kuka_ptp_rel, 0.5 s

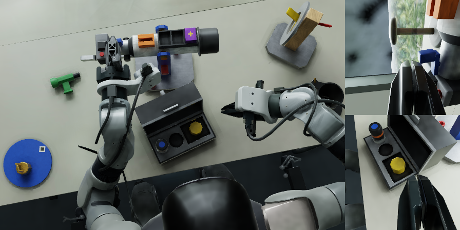R joints -12 -79 11 -30 51 28 47, 227 -110 109, 22 75 -62, 96 -29 0, 0. L joints -35 22 -20 -27 79 30 -57, 392 92 212, 98 -14 -16, -16 2 -99, 0. Camera 77 42 933, 20 -4 -98, -21 -98 0

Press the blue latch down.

L: PTP_REL {A1 -0.67, A2 -1.40, A3 -1.65, A4 0.37, A5 2.07, A6 1.11, A7 -0.78}
